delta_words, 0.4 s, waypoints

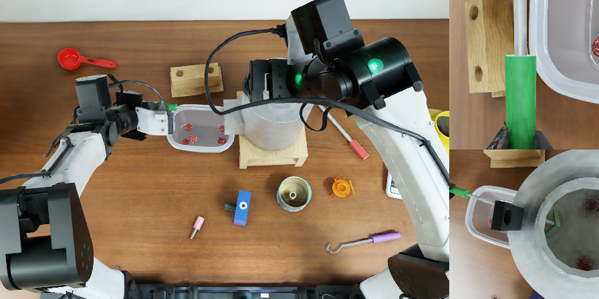R 79 574 329, -37 85 39, 93 32 19, 95. L -171 784 395, 45 67 59, 1 66 -75, 15. Camera 898, -1 94 35, 100 1 0

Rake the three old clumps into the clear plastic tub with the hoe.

R left 1 tipaway 0 L right 19 up 2 away 7 cw 4 tipright 1 close 15
